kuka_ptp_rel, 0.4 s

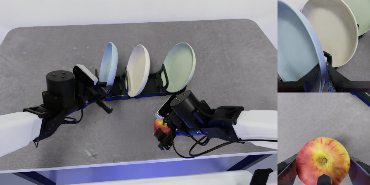R joints 47 74 33 -14 2 0, 223 -76 50, 40 40 -82, 71 -71 0, 66. L joints -24 79 32 23 17 19, 343 90 135, 67 -62 -41, -72 -67 -16, 7. Camera -41 25 607, 59 -5 -80, -8 -100 0

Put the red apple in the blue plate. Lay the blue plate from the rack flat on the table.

R: PTP_REL {A1 -4.77, A2 -5.48, A3 4.35, A4 -9.87, A5 -0.45, A6 -0.70}
R: GRIP(55.9)
L: PTP_REL {A1 -4.99, A2 -9.72, A3 6.17, A4 -17.79, A5 -4.74, A6 2.44}
L: GRIP(0.0)
